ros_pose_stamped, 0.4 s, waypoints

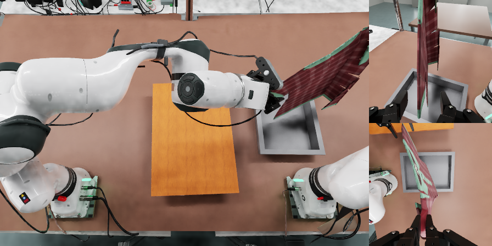R 311 -440 653, 1 -14 -99, 100 1 1, 11. L 242 -257 422, 28 -78 -56, -94 -33 0, 54. Camera -89 22 1038, 35 1 -94, 0 -100 -1
right_pose: {position: {x: 0.3110, y: -0.4403, z: 0.6528}, orientation: {x: 0.703, y: 0.707, z: -0.047, w: 0.053}}
right_gripper: {position: 0.0111}
left_pose: {position: {x: 0.2418, y: -0.2573, z: 0.4221}, orientation: {x: 0.721, y: -0.509, z: 0.384, w: 0.272}}
left_gripper: {position: 0.0540}

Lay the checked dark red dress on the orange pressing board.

right_pose: {position: {x: 0.3104, y: -0.4405, z: 0.6526}, orientation: {x: 0.700, y: 0.711, z: -0.047, w: 0.051}}
right_gripper: {position: 0.0000}
left_pose: {position: {x: 0.2417, y: -0.2548, z: 0.4237}, orientation: {x: 0.719, y: -0.510, z: 0.385, w: 0.273}}
left_gripper: {position: 0.0000}
